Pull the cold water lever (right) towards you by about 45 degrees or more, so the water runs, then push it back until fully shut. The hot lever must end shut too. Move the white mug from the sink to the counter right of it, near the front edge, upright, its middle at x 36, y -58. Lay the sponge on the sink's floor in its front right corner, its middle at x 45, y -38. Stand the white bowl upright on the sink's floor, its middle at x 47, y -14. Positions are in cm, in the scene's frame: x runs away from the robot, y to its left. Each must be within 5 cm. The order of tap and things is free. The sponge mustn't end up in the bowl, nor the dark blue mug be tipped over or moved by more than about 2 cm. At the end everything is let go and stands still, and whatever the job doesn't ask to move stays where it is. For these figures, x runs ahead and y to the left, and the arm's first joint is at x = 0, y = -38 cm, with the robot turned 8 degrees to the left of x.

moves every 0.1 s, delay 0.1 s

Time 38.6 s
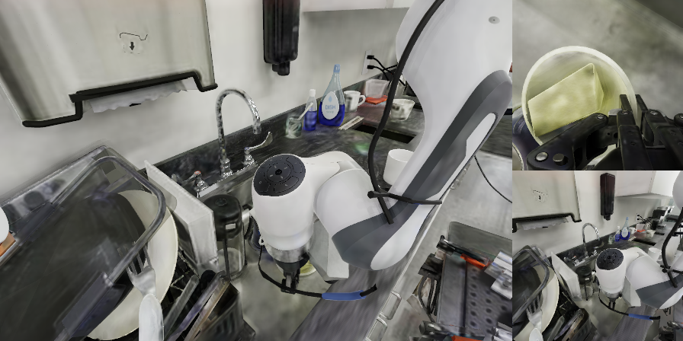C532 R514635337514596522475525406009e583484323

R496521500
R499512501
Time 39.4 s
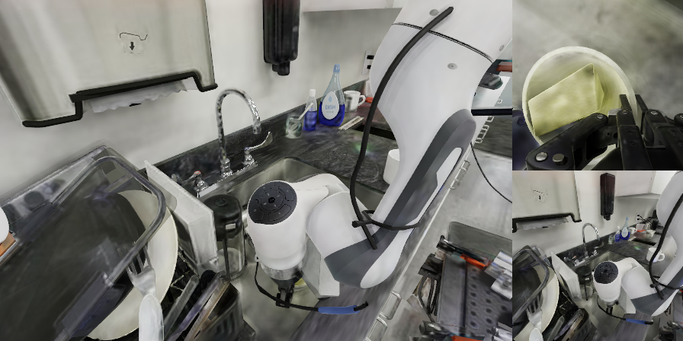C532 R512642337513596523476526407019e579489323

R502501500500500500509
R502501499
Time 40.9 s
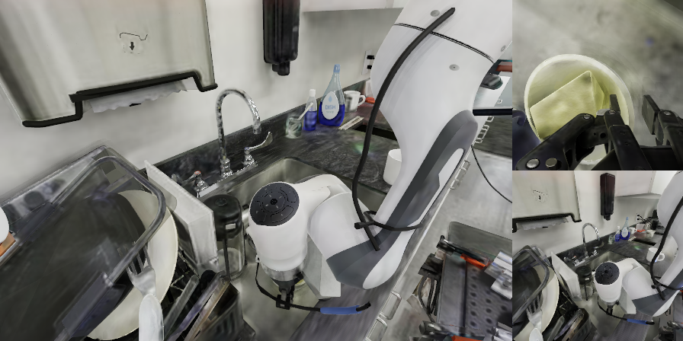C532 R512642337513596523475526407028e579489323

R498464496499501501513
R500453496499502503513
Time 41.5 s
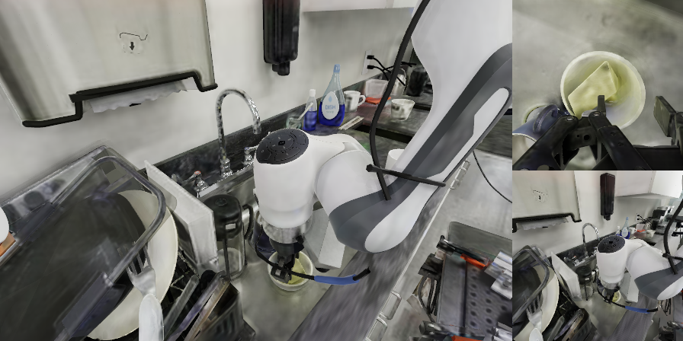C532 R513624341510598516453519414054e590478322

R502499510494526503500
R502500512494526504500
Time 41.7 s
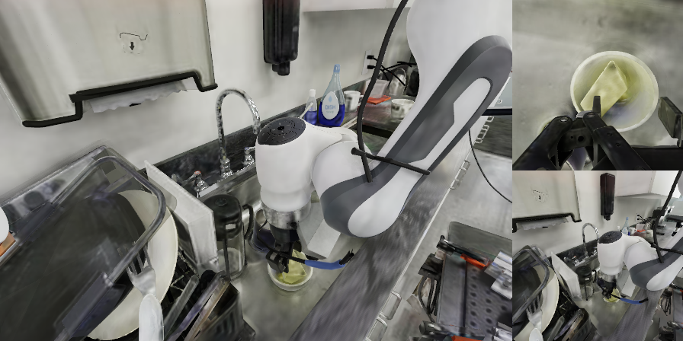C532 R513624344509599509433513427058e591478325

R501504516495526505500
R501507512496526505500
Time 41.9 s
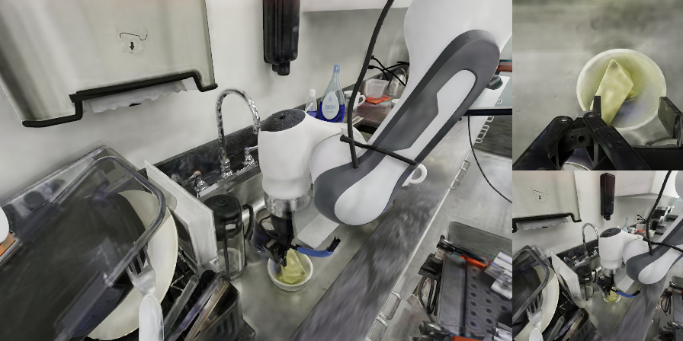C532 R514624348508600505423509437058e592478326

R501509508497522505500
R500508508498517505500
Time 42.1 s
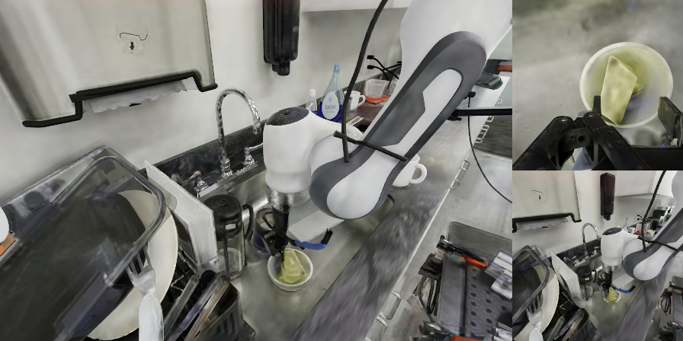C532 R514625350505600502412505452058e592479327

R500504504499509503500
hold
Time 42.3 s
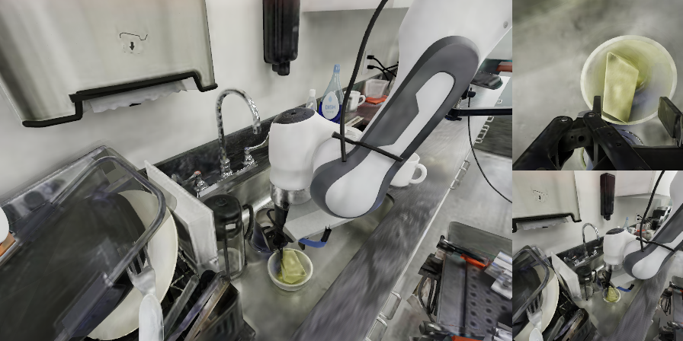C532 R514627352502600500408502461058e591479328

hold
hold
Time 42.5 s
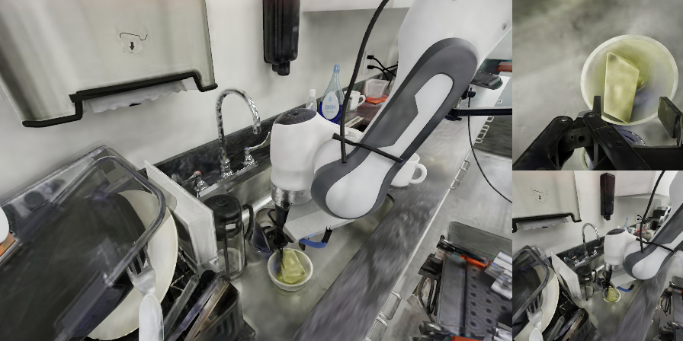C532 R514627352501600500407501463058e591479328

R499511501500503500500
R498522503500506501500
R497529504500505501500
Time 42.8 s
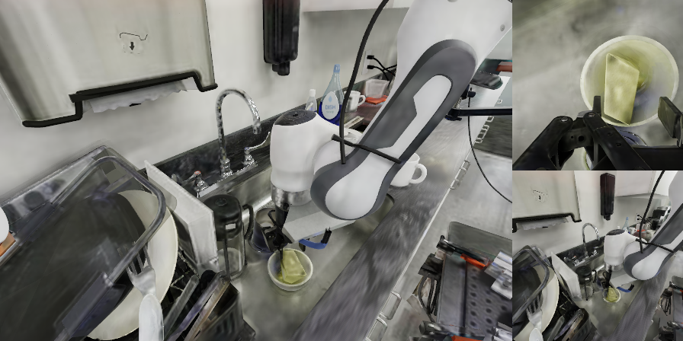C532 R514630352501600500406501467058e589481329

R497528504500503501500
R498520502
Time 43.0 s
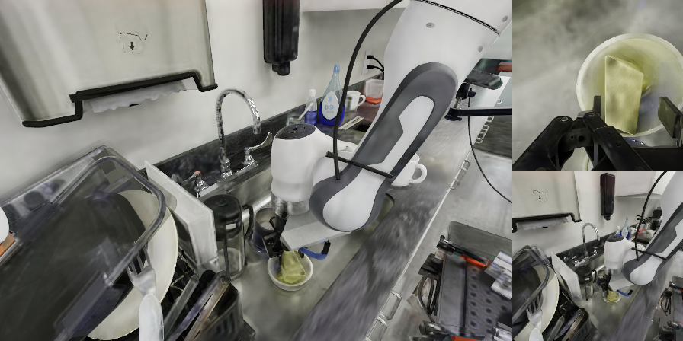C532 R514635353501600500405500468058e586484330

R499517501
R500514500
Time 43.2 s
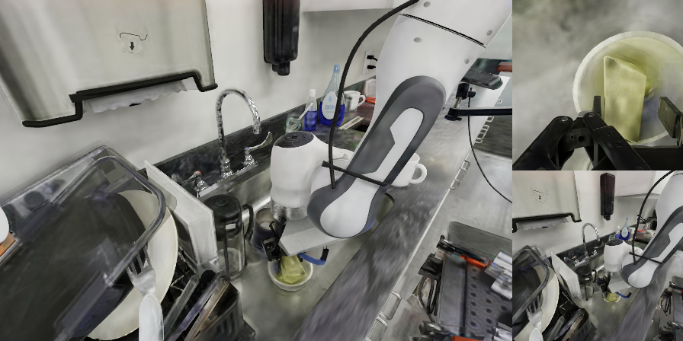C532 R514640353500600500405500469058e584487331

R499511501
R499506501500500500460
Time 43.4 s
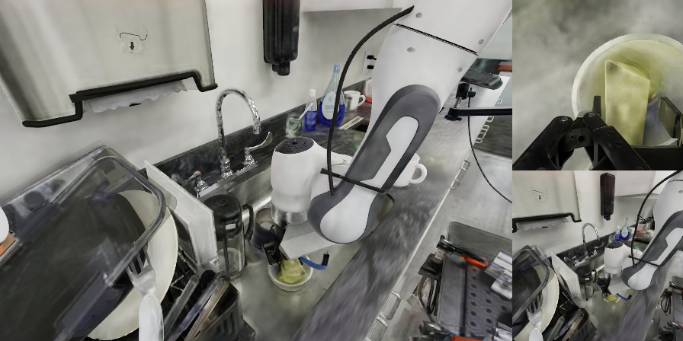C532 R514642353500600500405500469058e583488332

R499502501500500500460
R499500501501500500460
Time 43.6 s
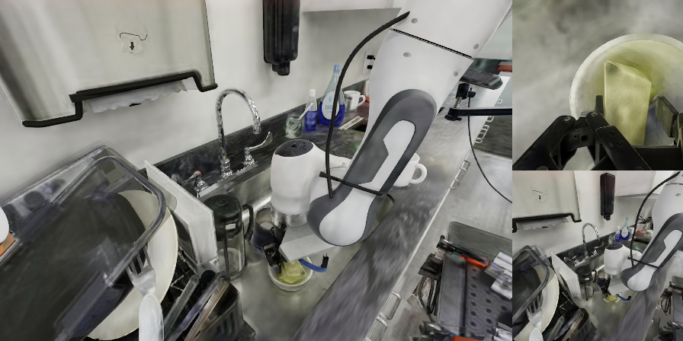C532 R513643353500600500405500469044e582489332

R500500501500500500460
R500500501500500500462
